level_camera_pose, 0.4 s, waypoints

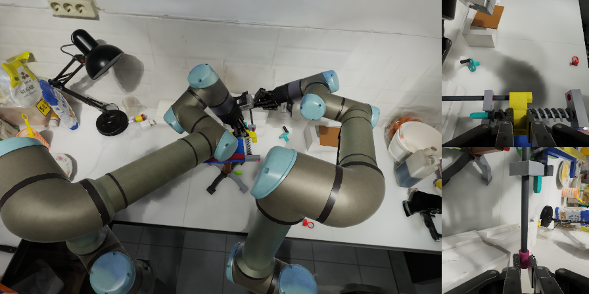R 140 770 726, -76 61 23, -63 -77 -6, 12. L 101 749 569, 48 88 5, 4 3 -100, 17. Camera 1053, 1 83 56, 100 -2 0
R535692432424561523437423494012 L525687392548588505504503400017

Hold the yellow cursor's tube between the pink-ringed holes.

R535692430424561523437423494000 L525687392548588505504503400000
